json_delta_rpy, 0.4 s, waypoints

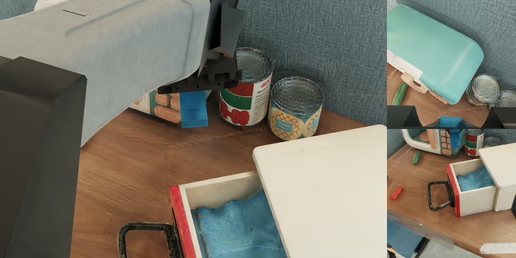R 430 67 124, 60 37 -71, 53 -85 1, 26. Camera 12 -132 603, 58 27 -77, 43 -90 0

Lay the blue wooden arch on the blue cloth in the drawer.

{"arm": {"position": {"x": -59.0, "y": -38.9, "z": 30.0}, "rotation": {"roll": -13.7, "pitch": 21.2, "yaw": 0.4}, "grip": 0.00}}
